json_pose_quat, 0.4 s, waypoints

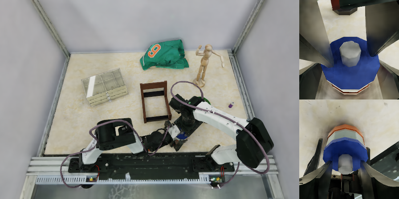R 154 -168 71, 10 -14 -99, -75 -67 2, 46. L 154 -163 35, 46 -88 -14, -88 -47 0, 85. Camera -165 -23 952, 50 2 -87, 0 -100 -3
{"right": {"position": [0.154, -0.168, 0.071], "rotation": [0.042, 0.909, -0.407, 0.074], "gripper": 0.046}, "left": {"position": [0.154, -0.163, 0.035], "rotation": [0.338, 0.646, -0.390, 0.562], "gripper": 0.085}}

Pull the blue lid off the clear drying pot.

{"right": {"position": [0.153, -0.168, 0.071], "rotation": [0.042, 0.909, -0.408, 0.074], "gripper": 0.000}, "left": {"position": [0.152, -0.163, 0.035], "rotation": [0.342, 0.644, -0.391, 0.562], "gripper": 0.044}}
